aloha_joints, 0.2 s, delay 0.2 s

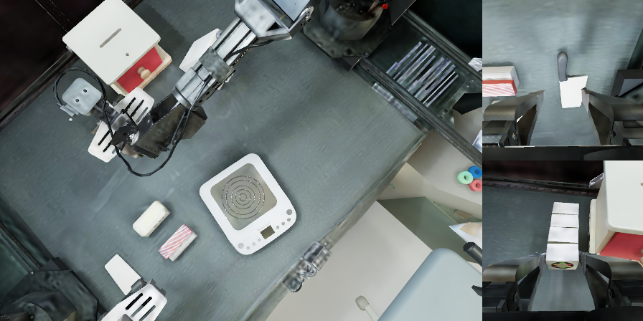R joints -6 42 -20 -54 65 100, 211 76 79, 75 9 -65, 13 -99 1, 37. L joints -39 -13 51 9 59 47, -95 291 73, 18 0 -98, 3 100 0, 45. Camera -137 24 710, 12 -11 -99, -72 -69 -1
[-0.689, -0.225, 0.885, 0.165, 1.030, 0.813, 0.74, -0.109, 0.740, -0.353, -0.939, 1.143, 1.742, 0.61]

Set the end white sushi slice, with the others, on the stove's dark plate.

[-0.689, -0.225, 0.885, 0.165, 1.030, 0.813, 0.74, -0.107, 0.718, -0.356, -0.941, 1.149, 1.740, 0.00]
